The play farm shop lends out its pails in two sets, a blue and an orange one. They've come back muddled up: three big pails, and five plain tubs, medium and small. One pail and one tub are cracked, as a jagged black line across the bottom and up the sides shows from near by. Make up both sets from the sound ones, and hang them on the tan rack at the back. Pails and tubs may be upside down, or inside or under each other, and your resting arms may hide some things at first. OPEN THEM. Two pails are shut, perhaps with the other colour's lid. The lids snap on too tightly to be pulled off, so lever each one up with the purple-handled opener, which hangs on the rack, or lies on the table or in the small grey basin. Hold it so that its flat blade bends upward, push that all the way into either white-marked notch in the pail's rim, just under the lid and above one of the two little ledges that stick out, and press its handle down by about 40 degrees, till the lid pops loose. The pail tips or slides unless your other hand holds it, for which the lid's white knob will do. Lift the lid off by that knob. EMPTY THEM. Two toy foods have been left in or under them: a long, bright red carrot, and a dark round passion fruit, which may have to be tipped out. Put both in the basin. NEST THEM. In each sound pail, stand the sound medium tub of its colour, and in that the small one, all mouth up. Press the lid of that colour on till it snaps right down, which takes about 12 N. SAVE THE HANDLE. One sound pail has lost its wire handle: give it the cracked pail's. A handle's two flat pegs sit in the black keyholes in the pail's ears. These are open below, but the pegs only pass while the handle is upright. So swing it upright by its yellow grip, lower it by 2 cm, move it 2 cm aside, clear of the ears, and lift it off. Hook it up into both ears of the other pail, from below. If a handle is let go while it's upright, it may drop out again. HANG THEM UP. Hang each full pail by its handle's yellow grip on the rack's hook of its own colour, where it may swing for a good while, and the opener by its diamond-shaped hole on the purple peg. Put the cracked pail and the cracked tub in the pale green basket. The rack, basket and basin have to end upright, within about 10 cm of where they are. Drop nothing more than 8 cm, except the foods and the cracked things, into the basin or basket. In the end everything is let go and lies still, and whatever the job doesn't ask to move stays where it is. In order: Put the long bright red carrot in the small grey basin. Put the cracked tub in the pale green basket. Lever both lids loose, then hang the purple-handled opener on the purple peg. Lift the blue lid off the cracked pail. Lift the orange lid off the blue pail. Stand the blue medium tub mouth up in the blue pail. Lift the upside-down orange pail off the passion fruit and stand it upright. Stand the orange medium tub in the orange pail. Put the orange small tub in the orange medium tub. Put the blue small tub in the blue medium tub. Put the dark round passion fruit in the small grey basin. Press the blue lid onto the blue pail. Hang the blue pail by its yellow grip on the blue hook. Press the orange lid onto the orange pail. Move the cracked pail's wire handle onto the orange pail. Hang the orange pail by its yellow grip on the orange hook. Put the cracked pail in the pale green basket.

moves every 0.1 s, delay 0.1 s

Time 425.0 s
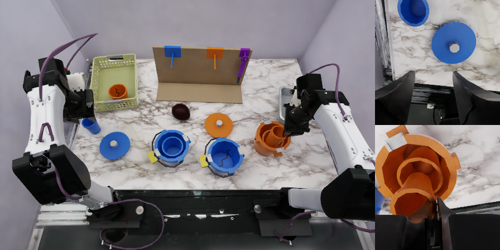C561 R594682336508595530598498480008 L410672346495594532599501514056

R501526507
R501525504
R501519505
R500516503
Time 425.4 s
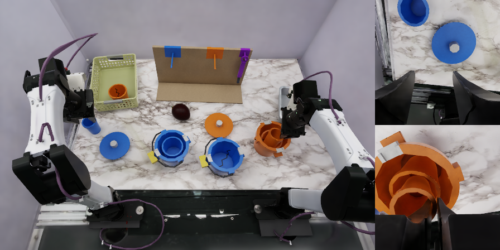C561 R594689337508594532598498480008 L410672346495594532599501514056

R500512503
R500511502
R500511502
R500512502
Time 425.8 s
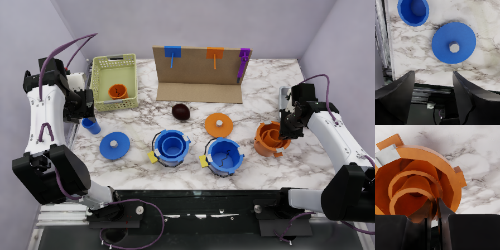C561 R594692337508594533598498480008 L410672346495594532599501514056

R500511501
R500511502
R500510502
R500509502
